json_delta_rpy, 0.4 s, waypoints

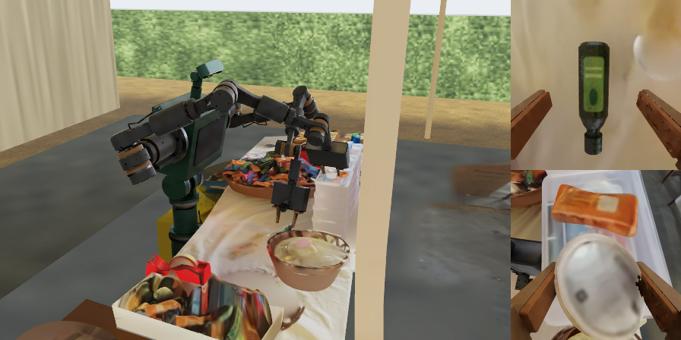R 549 0 283, 3 58 -82, 100 -7 -1, 48. L 380 13 49, -6 -31 -95, -98 21 0, 61. Camera 865 -1682 906, -32 88 -34, 94 34 0

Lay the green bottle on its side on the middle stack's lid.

{"right": {"position": {"x": 0.2, "y": 2.1, "z": -12.6}, "rotation": {"roll": 0.0, "pitch": -0.1, "yaw": 0.0}, "grip": 0.93}, "left": {"position": {"x": -1.3, "y": -5.3, "z": -24.6}, "rotation": {"roll": 0.0, "pitch": -0.1, "yaw": -0.7}, "grip": 0.70}}
